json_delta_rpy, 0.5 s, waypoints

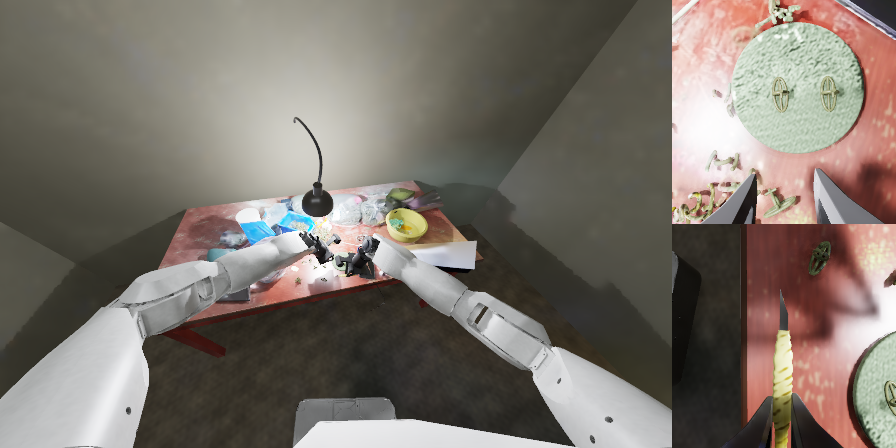R 586 -8 70, -9 43 -90, 98 18 -1, 10. L 673 74 78, 24 -43 -87, -88 -48 -1, 31. Base. Camera 158 58 839, 70 -2 -72, -2 -100 1

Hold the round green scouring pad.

{"right": {"position": {"x": -6.7, "y": 24.3, "z": -37.5}, "rotation": {"roll": -9.6, "pitch": -2.2, "yaw": 0.6}, "grip": 0.00}, "left": {"position": {"x": -2.9, "y": 60.0, "z": 18.0}, "rotation": {"roll": -12.7, "pitch": -7.2, "yaw": -4.3}, "grip": 0.35}, "base": {"forward": -0.2, "left": 0.1, "turn_left": 0.0}}
